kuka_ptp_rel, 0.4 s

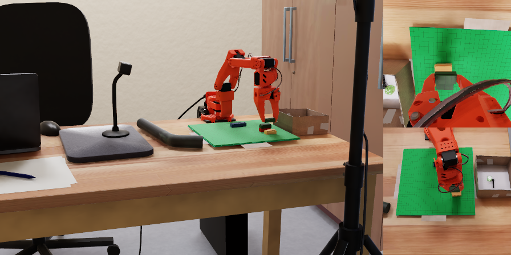R joints -14 30 -31 90 83, 243 66 48, 4 1 -100, 6 -100 0, 30. Camera 1508 -502 352, -94 25 -24, 26 97 0

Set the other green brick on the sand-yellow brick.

PTP_REL {A1 -0.49, A2 1.74, A3 1.54, A4 -2.18, A5 -0.30}
GRIP(24.3)
